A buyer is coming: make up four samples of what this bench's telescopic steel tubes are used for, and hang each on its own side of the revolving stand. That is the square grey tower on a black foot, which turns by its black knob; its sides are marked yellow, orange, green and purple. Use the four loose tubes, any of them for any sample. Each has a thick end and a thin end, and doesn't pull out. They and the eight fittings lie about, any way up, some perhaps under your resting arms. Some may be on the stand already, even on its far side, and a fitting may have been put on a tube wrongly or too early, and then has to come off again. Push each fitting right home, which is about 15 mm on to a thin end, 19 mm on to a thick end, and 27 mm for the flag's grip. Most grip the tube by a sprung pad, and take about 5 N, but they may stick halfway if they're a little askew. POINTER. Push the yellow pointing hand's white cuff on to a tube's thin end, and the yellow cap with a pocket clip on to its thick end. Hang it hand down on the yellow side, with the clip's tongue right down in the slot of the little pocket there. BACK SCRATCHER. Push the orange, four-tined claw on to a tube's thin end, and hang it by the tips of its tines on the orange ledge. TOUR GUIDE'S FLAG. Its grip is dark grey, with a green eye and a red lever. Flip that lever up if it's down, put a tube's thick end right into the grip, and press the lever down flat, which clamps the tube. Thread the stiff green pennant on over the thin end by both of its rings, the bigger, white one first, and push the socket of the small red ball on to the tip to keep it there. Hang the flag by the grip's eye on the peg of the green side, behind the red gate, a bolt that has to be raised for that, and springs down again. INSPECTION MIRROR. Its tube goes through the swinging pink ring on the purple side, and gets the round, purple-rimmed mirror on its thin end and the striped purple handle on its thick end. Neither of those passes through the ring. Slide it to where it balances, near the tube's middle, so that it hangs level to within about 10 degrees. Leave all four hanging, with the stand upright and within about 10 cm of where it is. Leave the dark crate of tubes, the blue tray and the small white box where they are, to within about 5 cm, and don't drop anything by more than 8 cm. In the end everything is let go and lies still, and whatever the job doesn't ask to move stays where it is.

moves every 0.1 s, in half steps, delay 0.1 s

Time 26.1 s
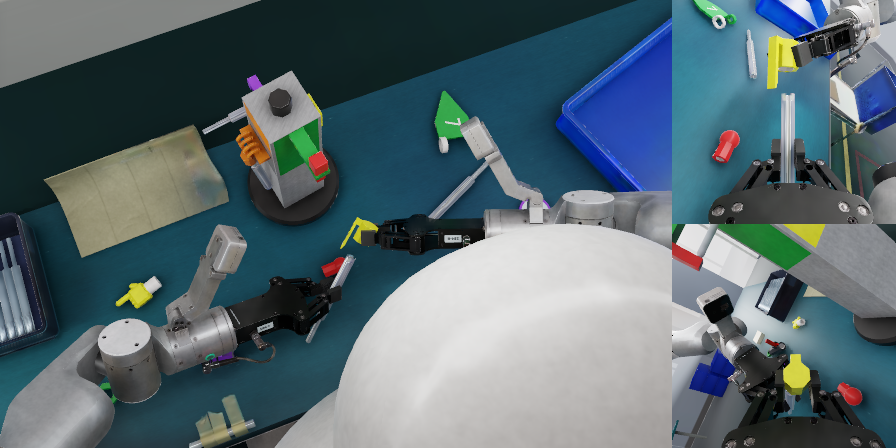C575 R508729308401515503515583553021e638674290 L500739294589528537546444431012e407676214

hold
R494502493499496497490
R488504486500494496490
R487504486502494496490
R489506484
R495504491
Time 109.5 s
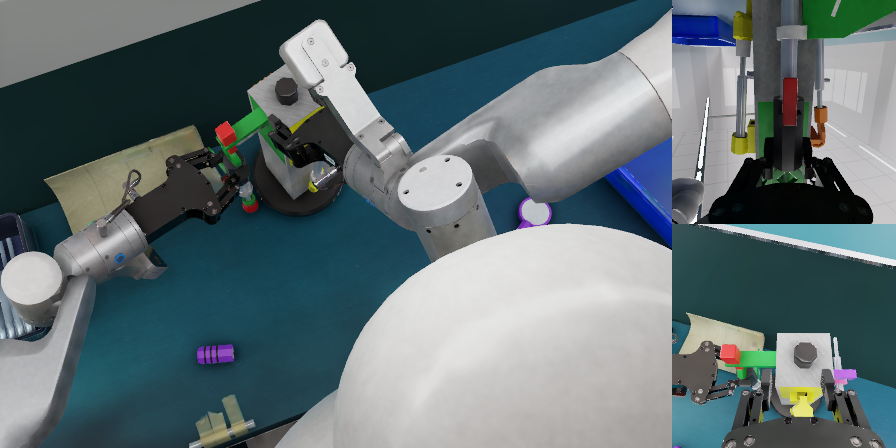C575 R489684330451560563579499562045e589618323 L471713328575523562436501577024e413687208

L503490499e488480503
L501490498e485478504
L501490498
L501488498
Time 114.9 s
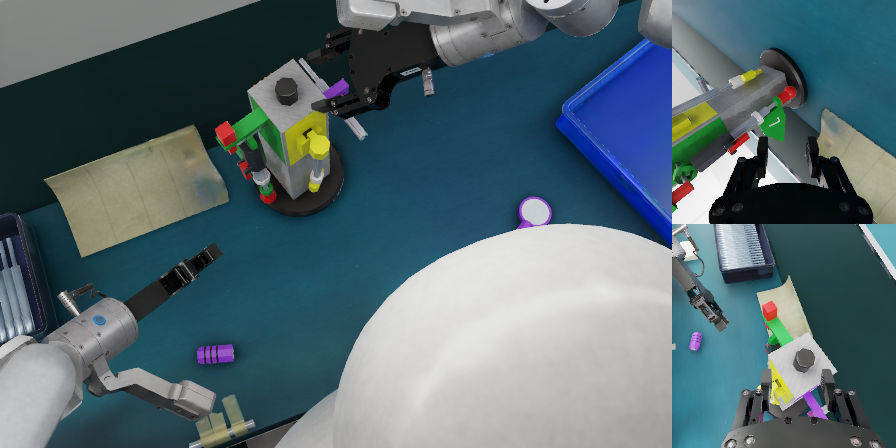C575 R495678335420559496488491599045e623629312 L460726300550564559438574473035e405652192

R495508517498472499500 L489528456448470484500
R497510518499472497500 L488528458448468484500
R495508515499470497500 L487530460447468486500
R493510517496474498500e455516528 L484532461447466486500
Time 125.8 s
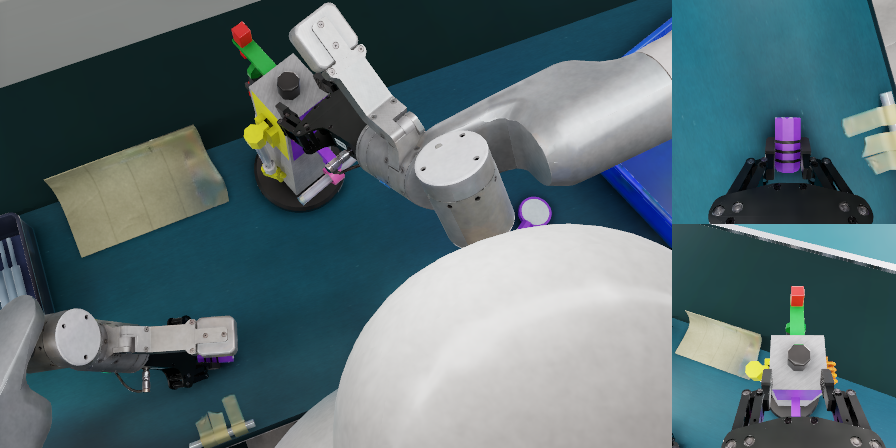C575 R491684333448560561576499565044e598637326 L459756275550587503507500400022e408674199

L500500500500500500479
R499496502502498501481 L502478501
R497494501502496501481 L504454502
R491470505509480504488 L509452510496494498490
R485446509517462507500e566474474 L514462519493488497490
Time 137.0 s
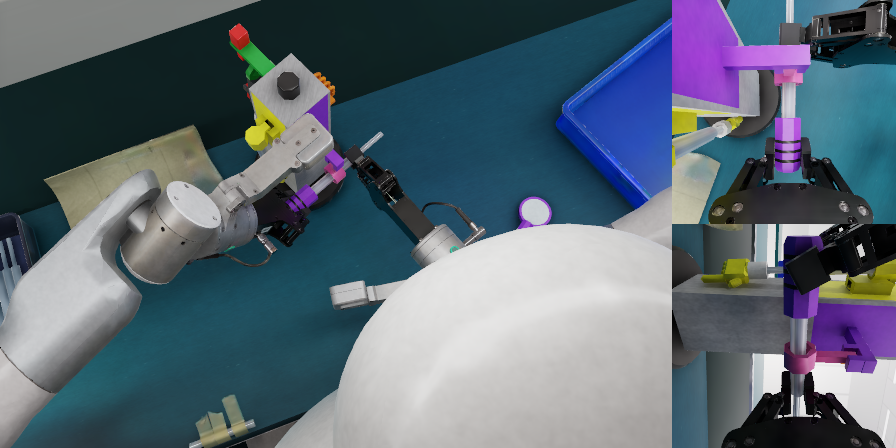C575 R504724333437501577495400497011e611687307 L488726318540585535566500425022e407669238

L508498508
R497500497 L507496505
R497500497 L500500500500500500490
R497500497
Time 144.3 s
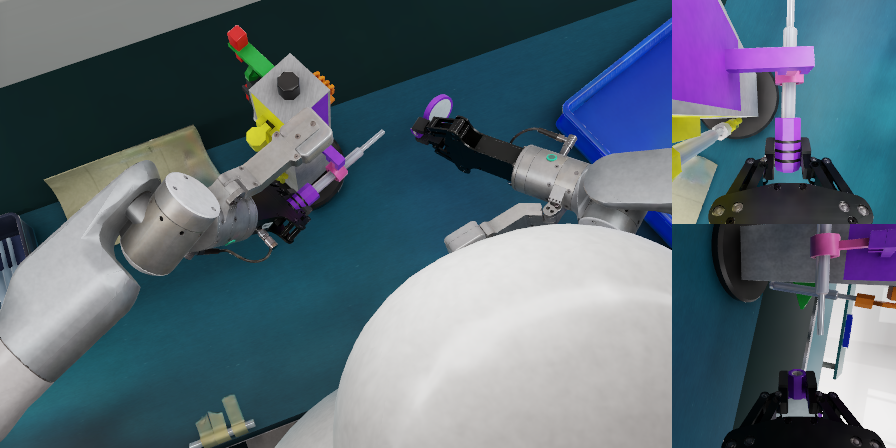C575 R523724343420530553475405517015e640656296 L488726318540585534566498425022e407666239

R467492510515504520490
R482498505508502508490
R491500500
hold
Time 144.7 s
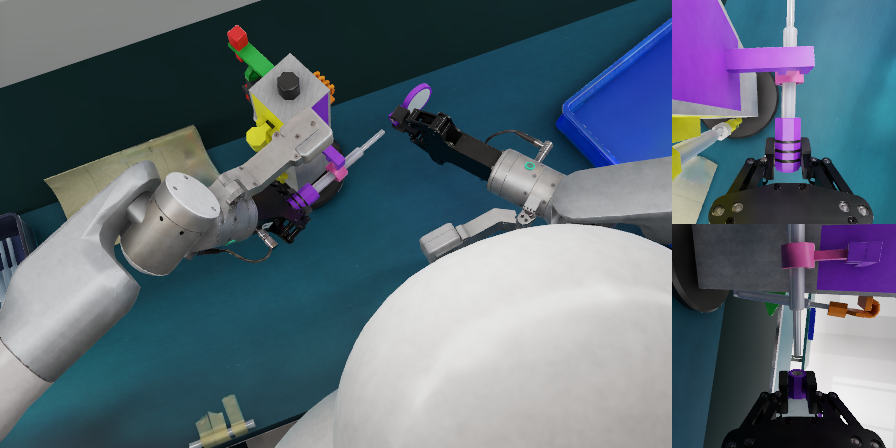C575 R519723344419520556483402511015e636662300 L488726318540585534566498425022e407666239

hold
hold
R496494494505500498490
R494492484507502494490
R491496476505502493490
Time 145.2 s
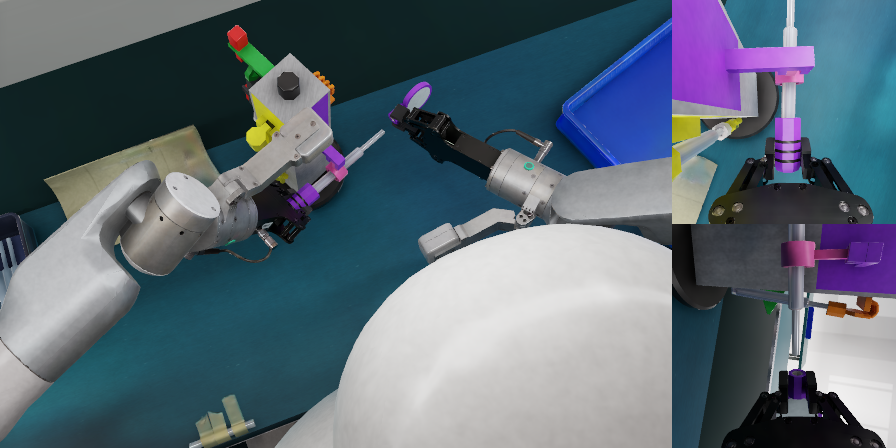C575 R518722344420520557482402508015e635662300 L488726318540585534566498425022e407666239

R486498477
R491502485
R497502492
R500502496
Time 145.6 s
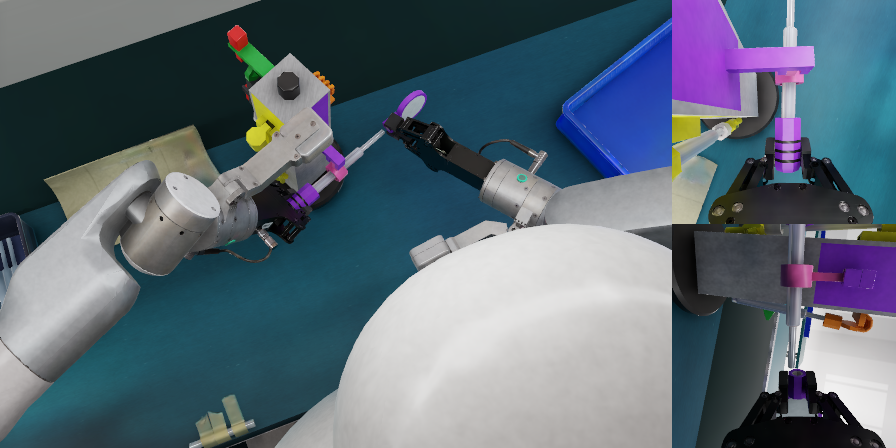C575 R517721341421521558480402507015e635663301 L488726318540585534566498425022e407666239

R500502496
hold
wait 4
R499500497502500496490
R496500494
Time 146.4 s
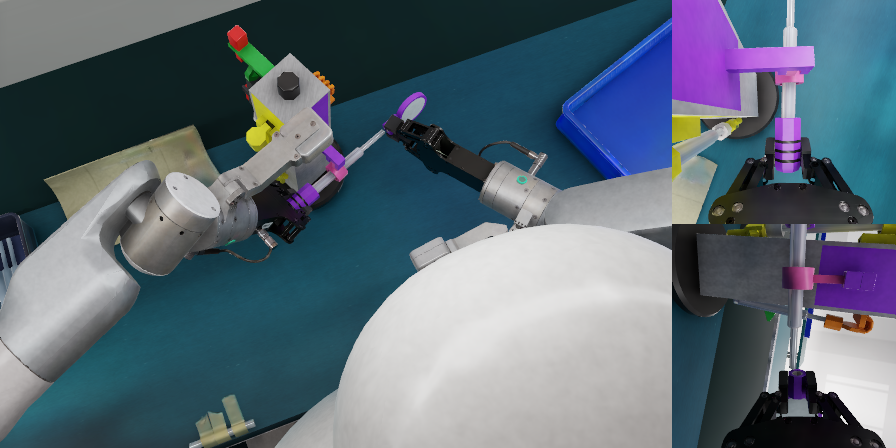C575 R517722341421521558479403507015e635663301 L488726318540585534566498425022e407666239

R492498494
R492500494
R492500492508498506490
R491502490513496510490
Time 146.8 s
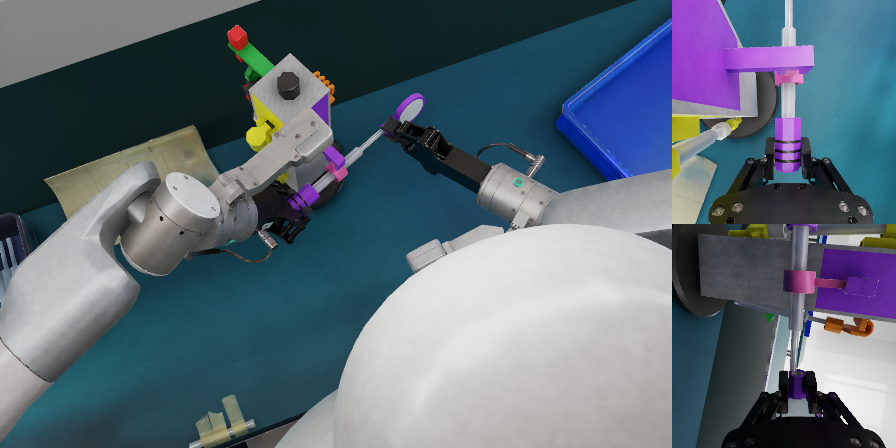C575 R516721340421520558479402505015e634664302 L488726318540585533566498425022e407666239

R492510488513496510490
R490508487513496510490
R487508484503496503490
R484508482493498497490
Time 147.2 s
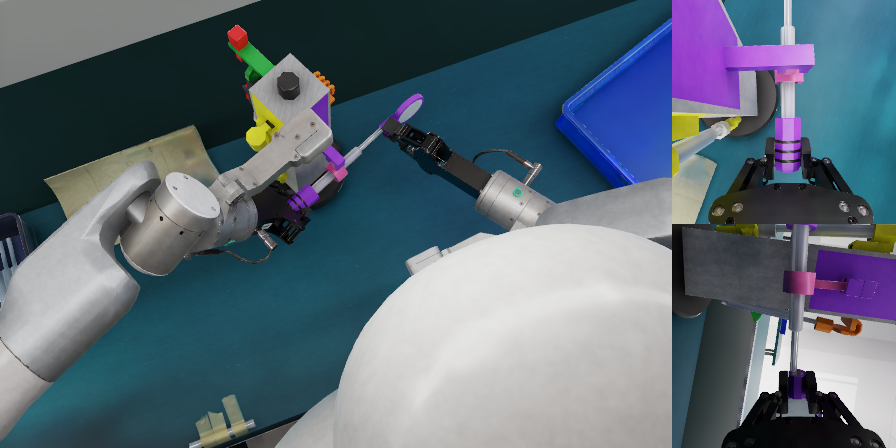C575 R515721340420508559486401494015e632668302 L488726318540585533566498425022e407666239

R500500500500500500490
R500500500500500500490
hold
hold
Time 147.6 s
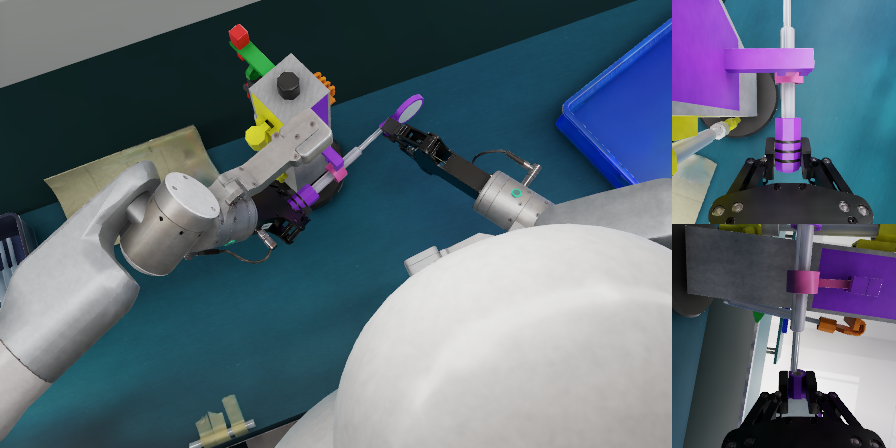C575 R515722341421509560485401495015e632668302 L488726318540585533566498425022e407666239

hold
hold
R501498498493498495490
R505498498486498492490
R507496499484498491490
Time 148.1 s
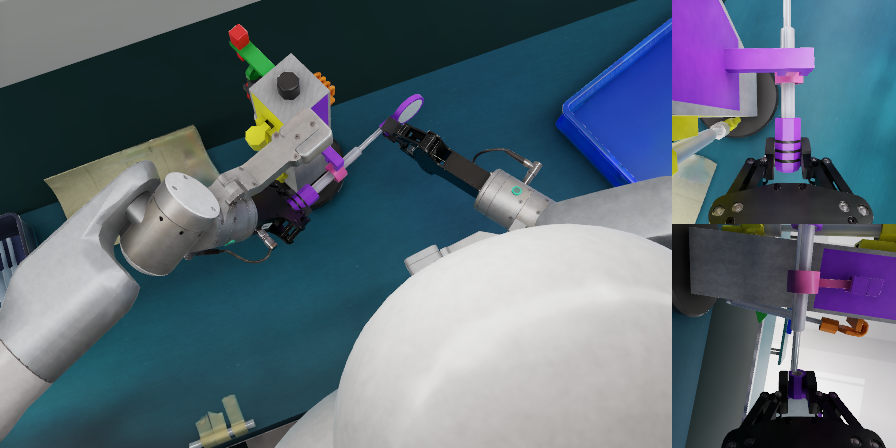C575 R516722341421514559482402499015e632667302 L488726318540585533566498425022e407666239

R506496501488500493490
R505496504495500496490
R503496503
R501498503
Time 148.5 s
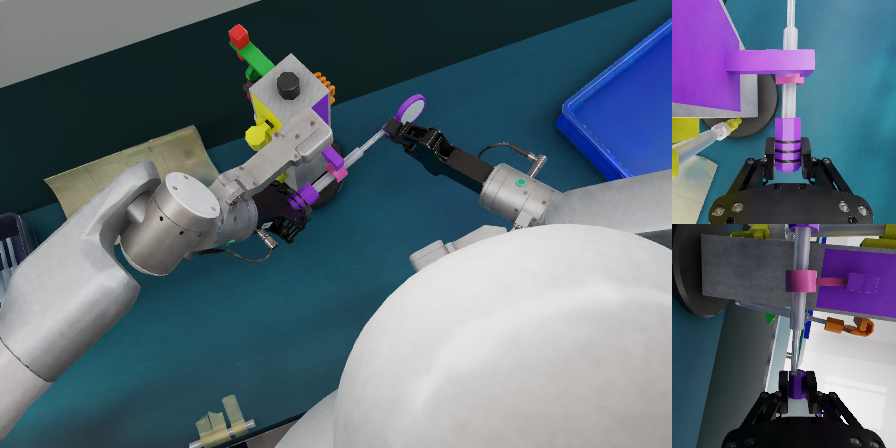C575 R516722340421521557478403506015e635663301 L488726318540585534566498425022e407666239

hold
hold
R510500511497500501490
R520500519497500503490
R509502515498502506490
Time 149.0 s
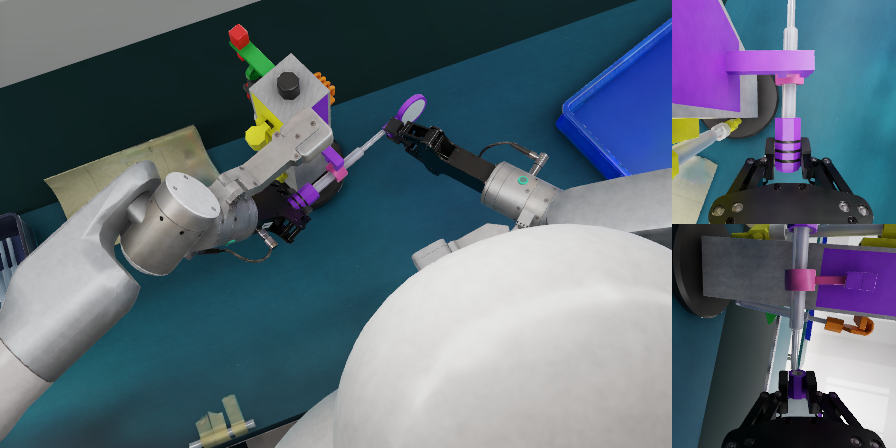C575 R517722341420521556479403507015e635663301 L488726318540585534566498425022e407666239

R489504500495502507490
R486506492
R496502498
R501500503
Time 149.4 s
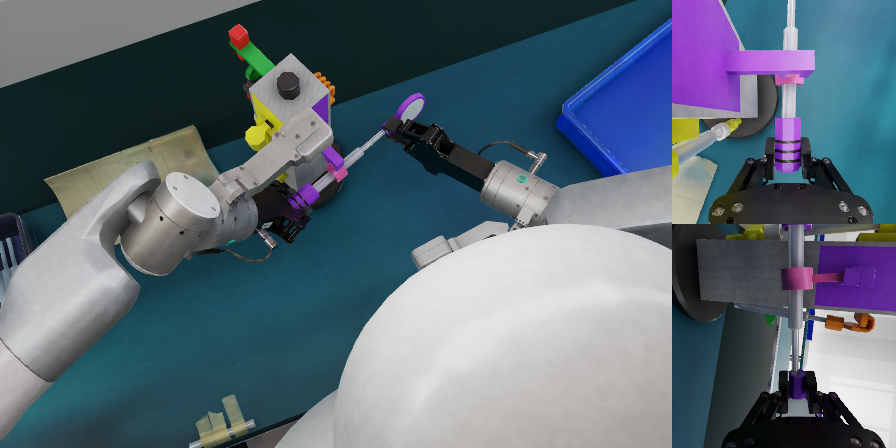C575 R516722341420520556482402510015e635663301 L488726318540585534566498425022e407666239

R500500504
R500500504
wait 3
R501498498504500495490
R502494494506500492490
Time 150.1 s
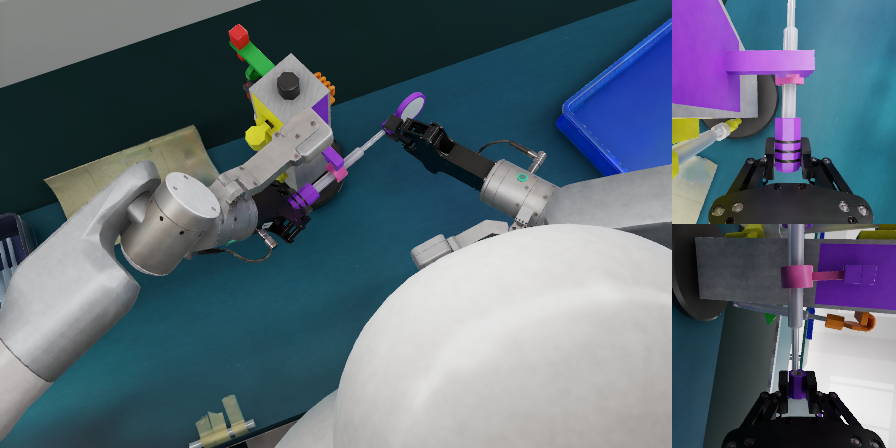C575 R516722341420521557481402509015e635663301 L488726318540585534566498425022e407666239

R501494494
R501496498
R501500498
hold
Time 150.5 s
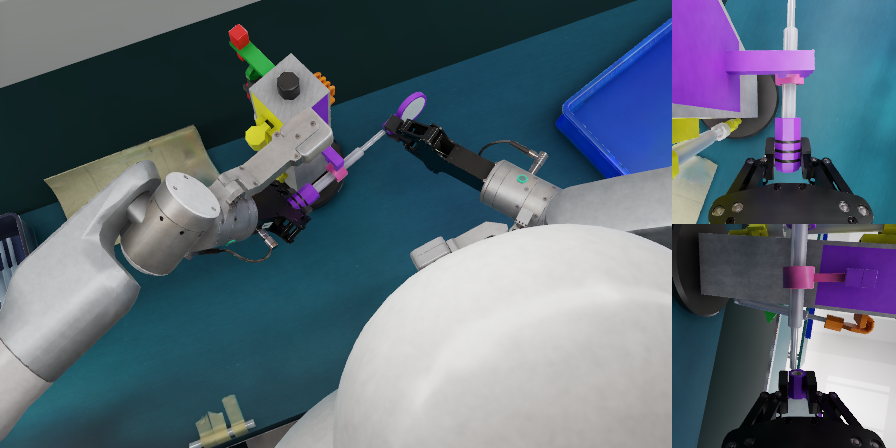C575 R517721341421522557479403507015e635663301 L488726318540585534566498425022e407666239

R498500495
R495498491501500498490
R493500491
R491500492
R492500492504498502490
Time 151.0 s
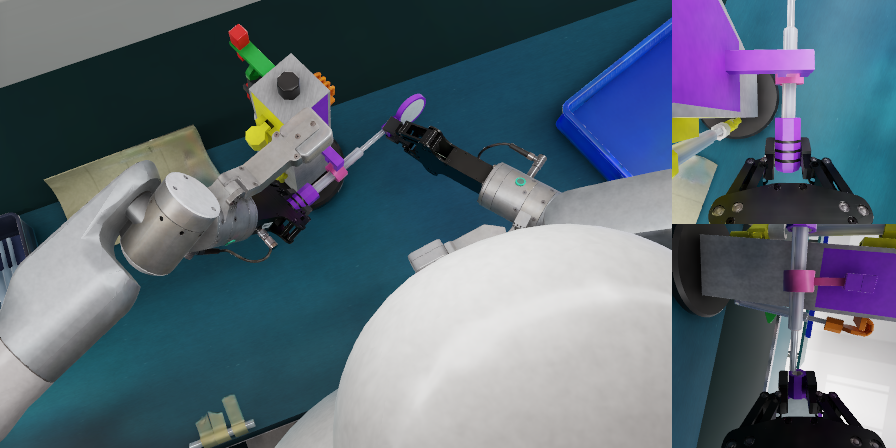C575 R516721340421522558478403507015e634663301 L488726318540585533566498425022e407666239

R492498492507498505490
R492504492506498507490
R491506492506496507490
R492508488506496507490
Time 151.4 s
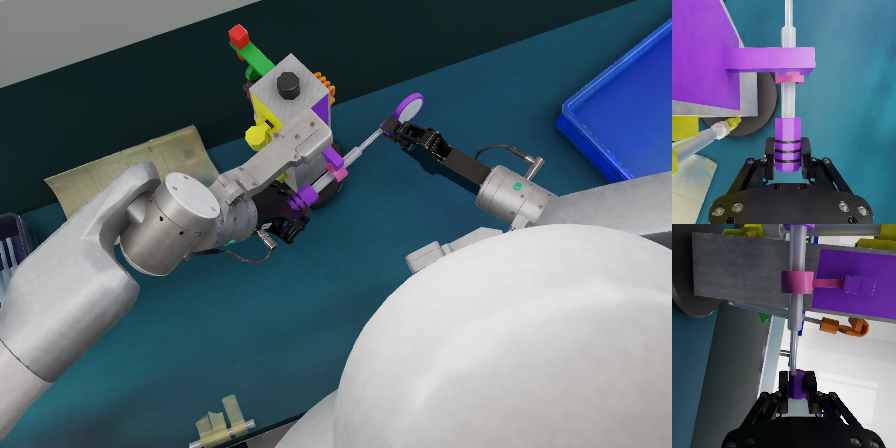C575 R516721340421517559481402502015e633665302 L488726318540585533566498425022e407666239

R493508486506496507490
R494506484504496506490
R493506482504496506490
R489506480497496501490
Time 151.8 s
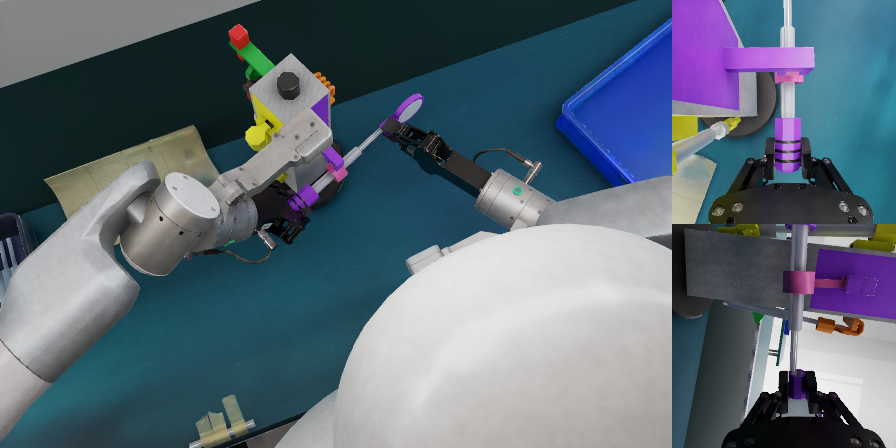C575 R516721340420509559486401495015e632667302 L488726318540585533566498425022e407666239

R485506478493496497490
R482504477490496493490
R500500500500500500490
R500500500500500500490 L500498504
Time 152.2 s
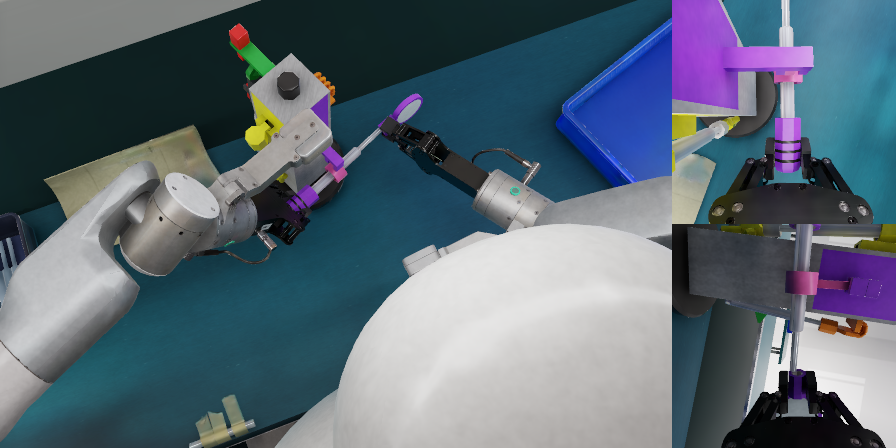C575 R515721341421512560483401497015e632667303 L488726318540585533566498425022e407666239

R499504497 L500498504
R497498497
R497498497
R497500497
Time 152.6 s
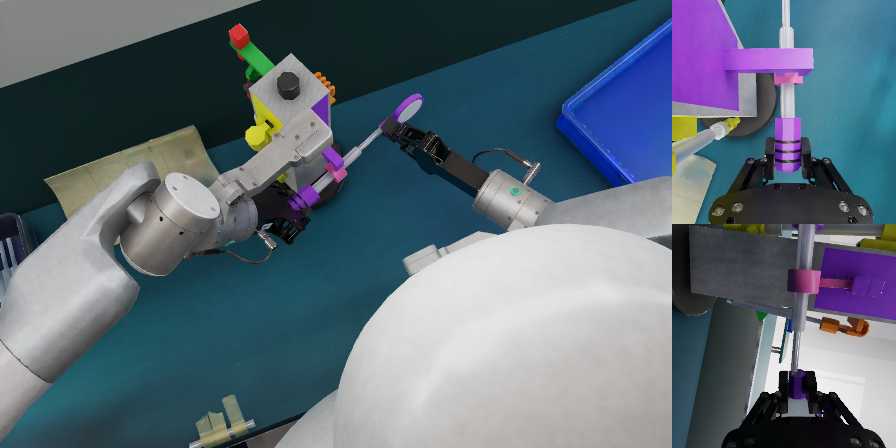C575 R515722341421513560482402498015e632667302 L488726318540585533566498425022e407666239

R497500497
R500498496493498497490
R504496495487496494490
R504494495487496494490
R505494498489498495490
R503496499494500498490
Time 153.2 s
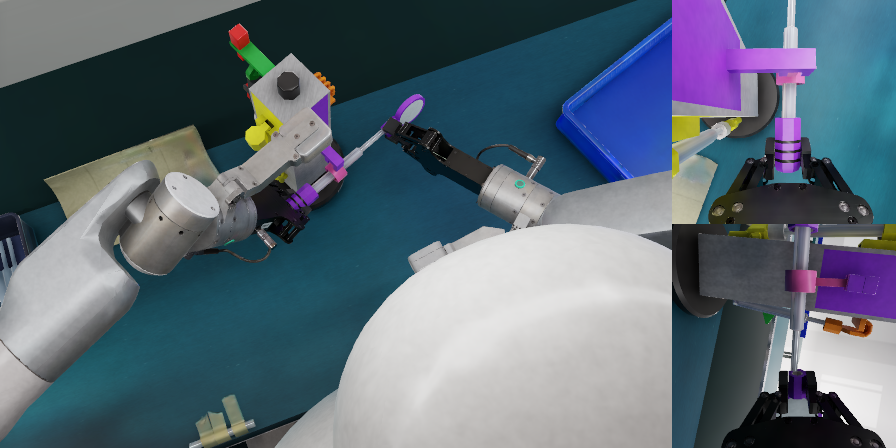C575 R516722340421520557479402505015e634664301 L488726318540585533566498425022e407666239

R502496501
hold
hold
R502502505497502503490
R502504510495504507490
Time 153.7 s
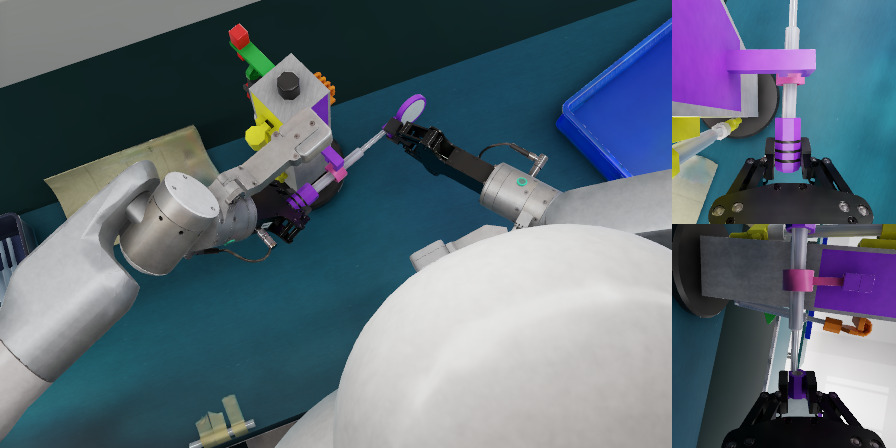C575 R516721340421522557478403507015e635663301 L488726318540585534566498425022e407666239

R503504508
R502504505
R503502503
R502500505
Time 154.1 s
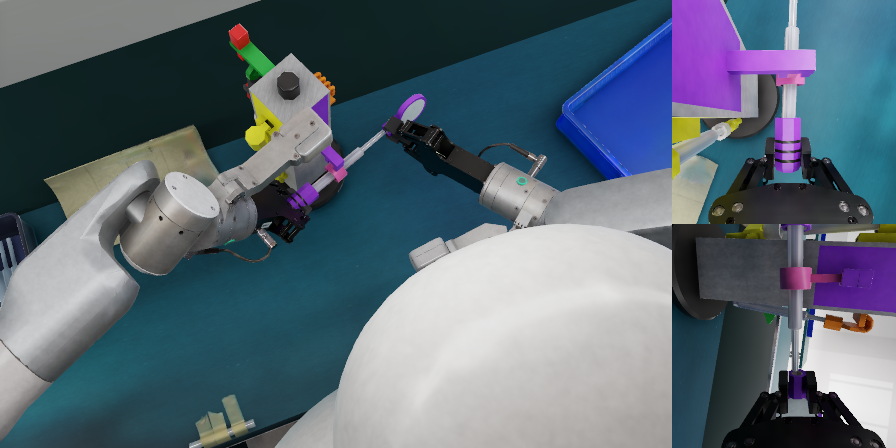C575 R516722341421521558481402509015e635663301 L488726318540585534566498425022e407666239

R502502505
R502502505
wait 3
R499498497501500498490
R499496493503500497490
R496494489503500497490
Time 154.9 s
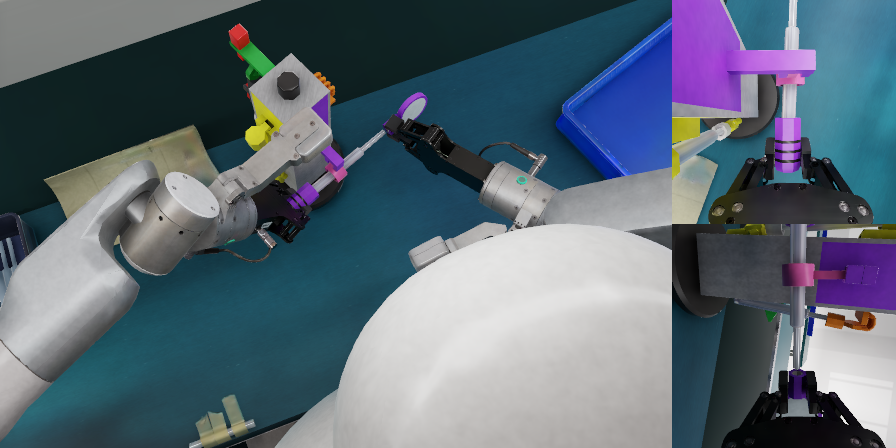C575 R517721341422521558480402508015e634663301 L488726318540585534566498425022e407666239

R494500489
R491500490
R492500492504498502490
R493500491505498504490
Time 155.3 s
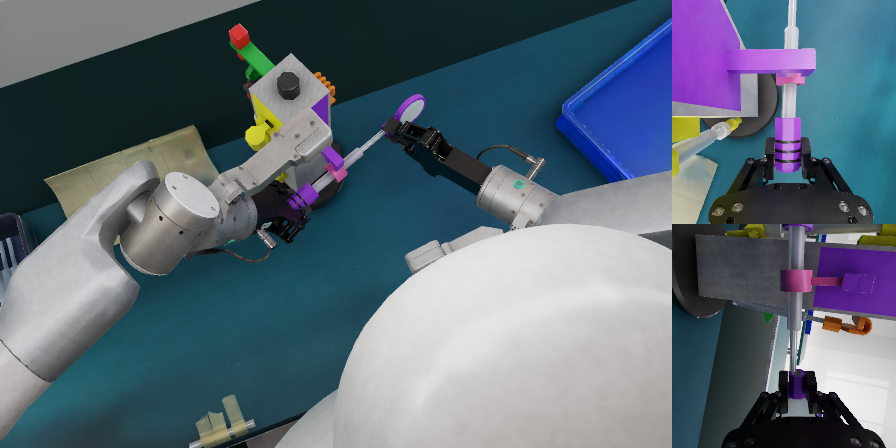C575 R516721340422520559479402507015e634664301 L488726318540585533566498425022e407666239

R493504491506498507490
R491506492506498507490
R492508488507496505490
R493508486506496507490
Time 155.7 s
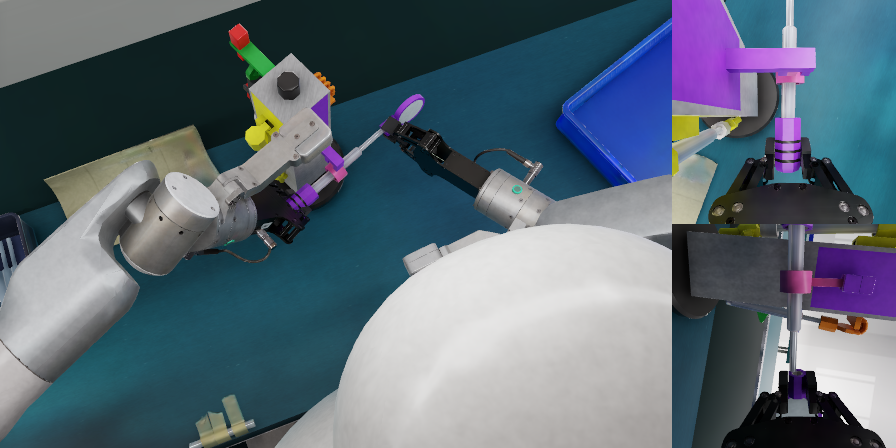C575 R516721340422514560483401501015e633666302 L488726318540585533566498425022e407666239

R492506483504496506490
R493504482504496506490
R489502480499496502490
R485504480493496497490
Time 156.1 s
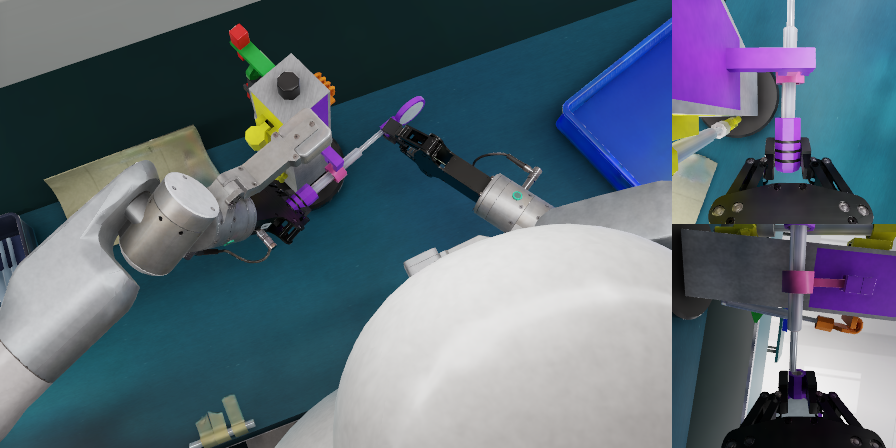C575 R516721340421508561487401496015e632668302 L488726318540585533566498425022e407665239

R481502479489496495490
R500500500500500500490
R500500500500500500490
R499504497
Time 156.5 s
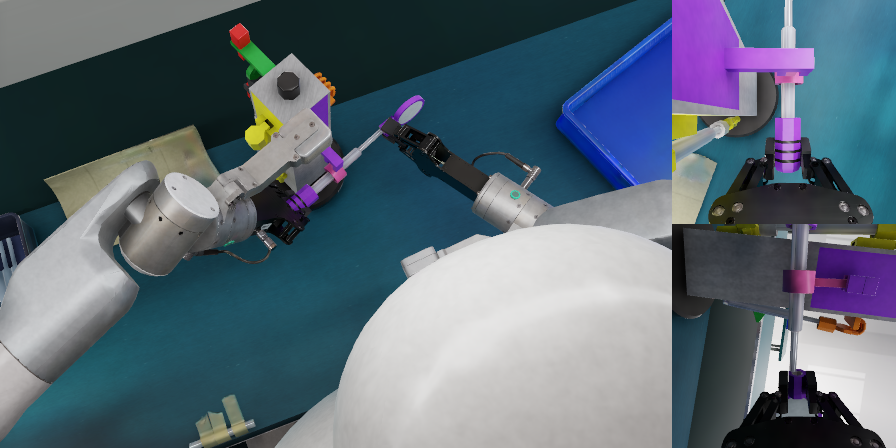C575 R516722340422511562485401498015e631668303 L488726318540585533566498425022e407665239

R497498497
R497498497
R495498496
R500496496493498497490
R504494495487496494490
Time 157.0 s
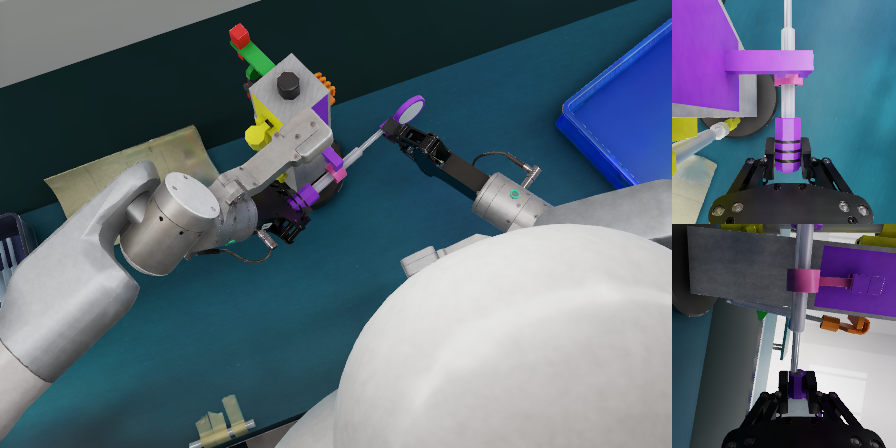C575 R516722341422513562483401500015e632667302 L488726318540585533566498425022e407665239

R504492495487496494490
R505492498490498493490
R503494499494498498490
hold
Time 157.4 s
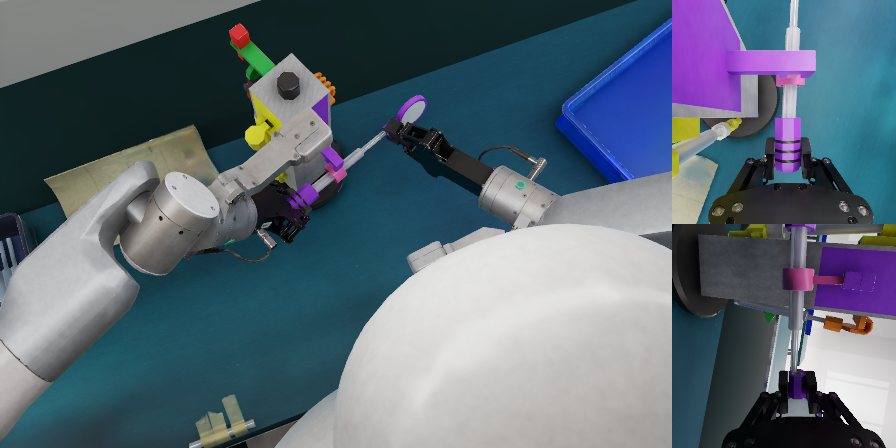C575 R517721340422521559479403508015e634663301 L488726318540585534566498425022e407666239

hold
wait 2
R502504505499500502490
R503506508497500503490
R504506506
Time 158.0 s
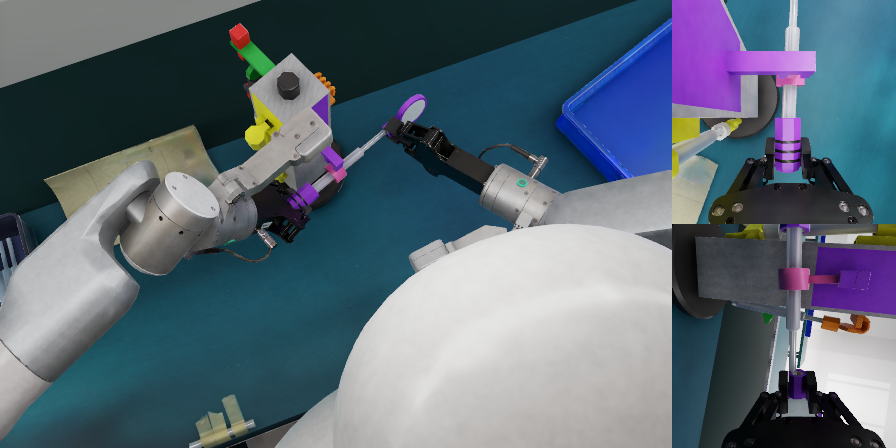C575 R516721340421521558480402509015e635663301 L488726318540585534566498425022e407666239

R502502505
R503502503
R503502503
R503502503
R503502503
R503504503
R502502501
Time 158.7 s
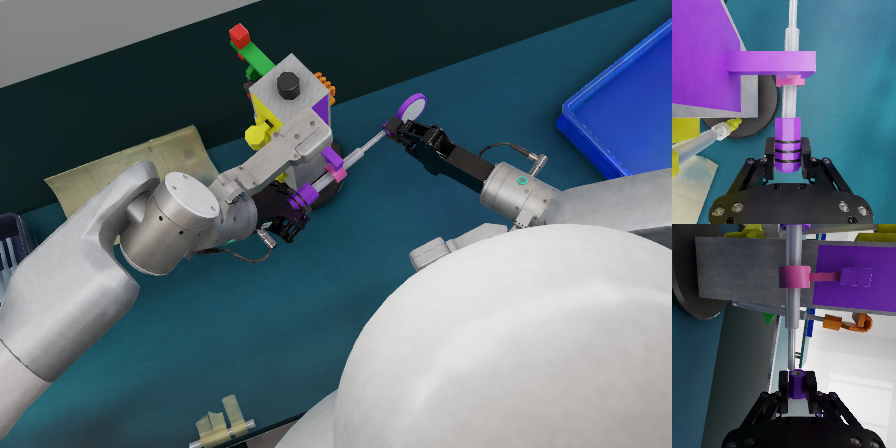C575 R517721341421521558481402509015e635663301 L488726318540585534566498425022e407666239

hold
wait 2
R496500498503500499490
R493500497503500497490
R492500494
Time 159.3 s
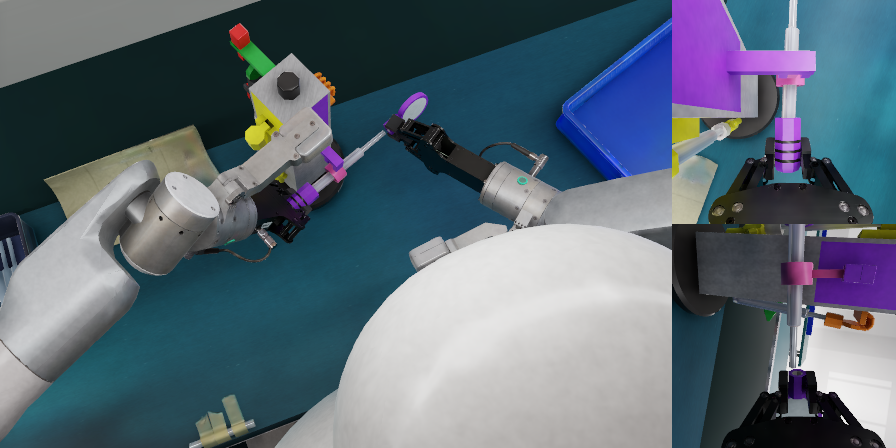C575 R517722341422521559480402508015e635663301 L488726318540585534566498425022e407666239

R492500492
R491500492
R491500492504500502490
R491498492507498505490
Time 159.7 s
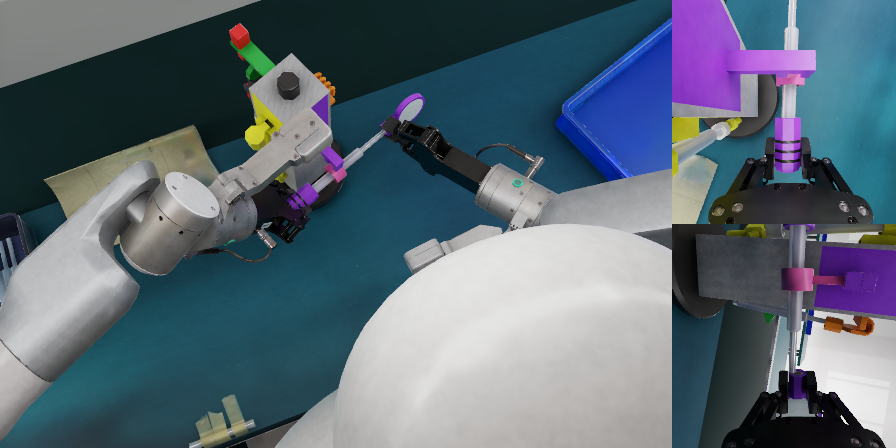C575 R516721341422520560480402507015e633664302 L488726318540585533566498425022e407666239

R491504492507496505490
R491506492507496505490
R492508488506496507490
R494510484504496506490
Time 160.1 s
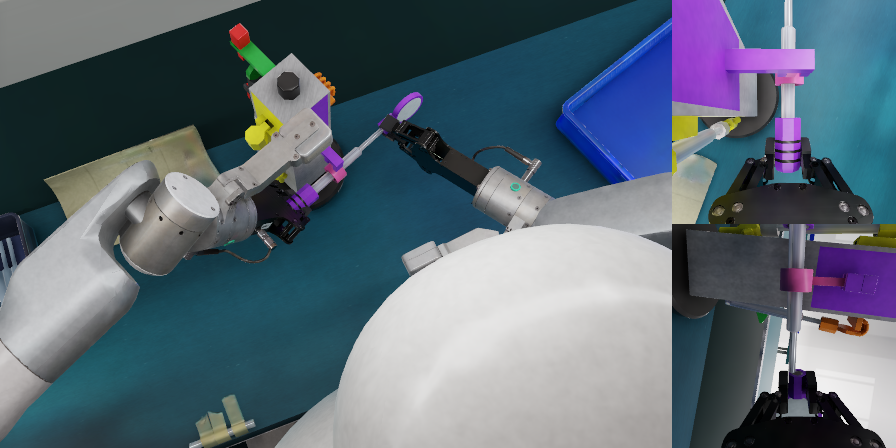C575 R515721341421514560483401501015e632666302 L488726318540585533566498425022e407666239

R492508483504496506490
R493506482504496506490
R489506480499496502490
R484506478493496497490
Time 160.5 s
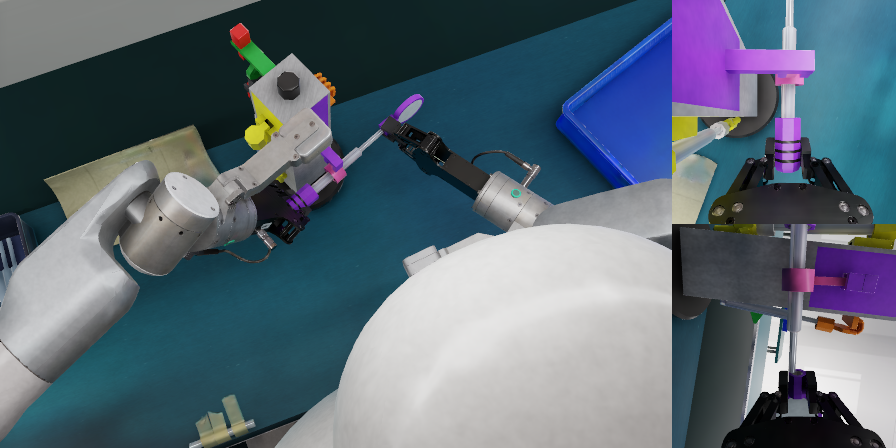C575 R515721341421509561486401496015e631668303 L488726318540585533566498425022e407666239

R482504477489496495490
R500500500500500500490
R500500500500500500490
R497502497
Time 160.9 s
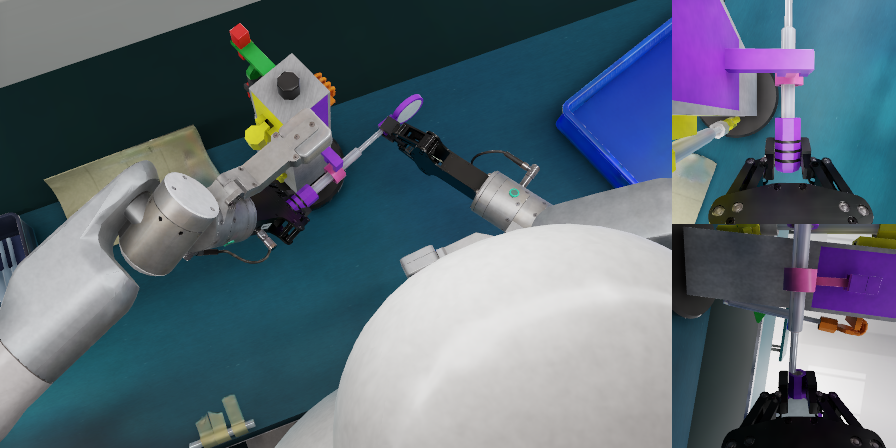C575 R515722341422511562484401498015e631668303 L488726318540585533566498425022e407665239

R497500497
R497498497
R497498497
R500498496493498497490
R503496497487496494490
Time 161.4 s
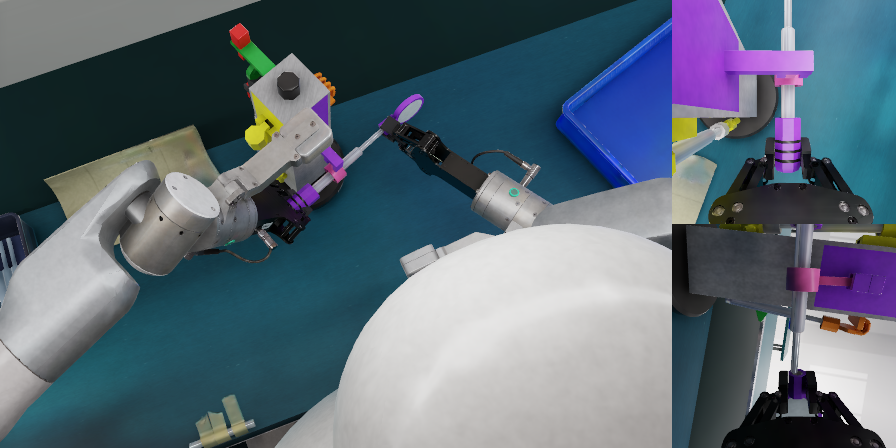C575 R515722341422514561482402501015e632667302 L488726318540585533566498425022e407666239

R505494498487496494490
R506494501489498495490
R504496502
R501496503
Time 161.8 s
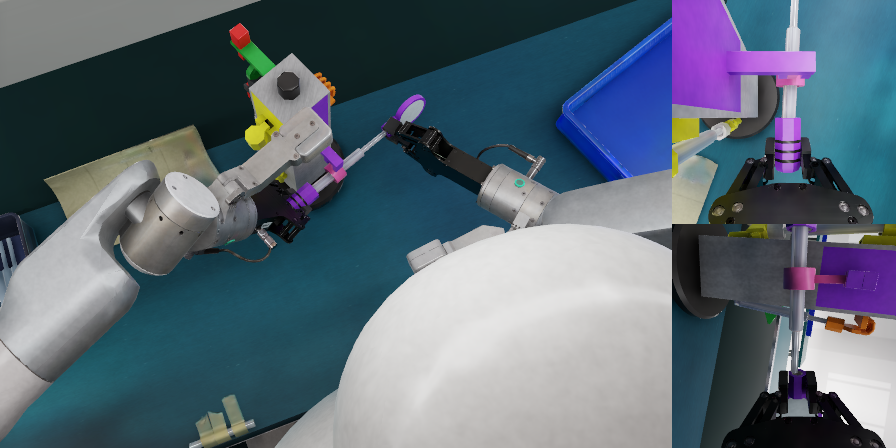C575 R516722340422522558479403508015e634664301 L488726318540585534566498425022e407666239

hold
hold
R505502504498502504490
R508506508494504508490
R507510505496502505490
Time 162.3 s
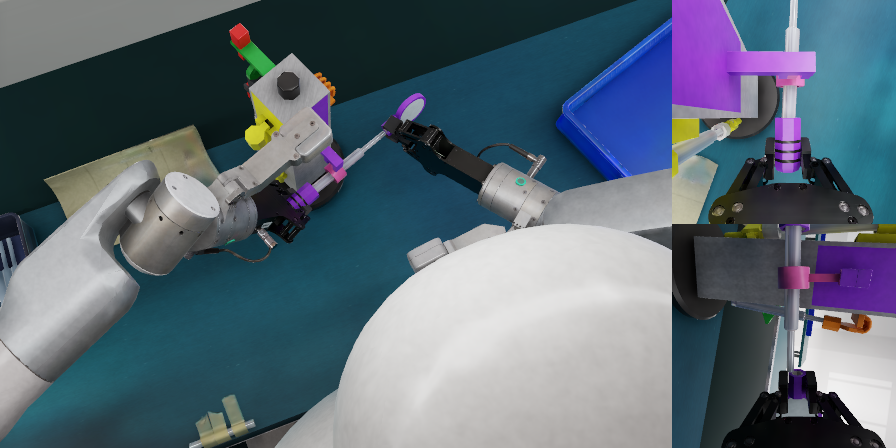C575 R516721341421521558482402510015e634663301 L488726318540585534566498425022e407666239

R504506502
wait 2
R500504500
R496508498
R496508498
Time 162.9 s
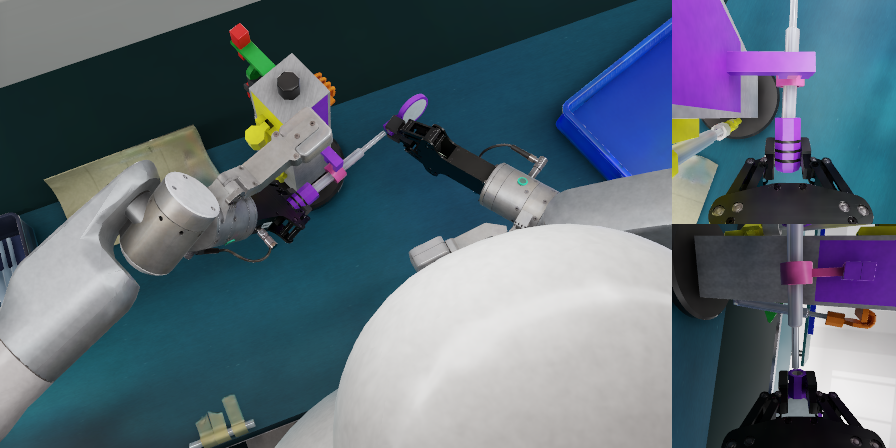C575 R517722341421520559483402511015e634664301 L488726318540585534566498425022e407666239

R495504496
R493502495
R494502493503500503490
R494500493506498507490
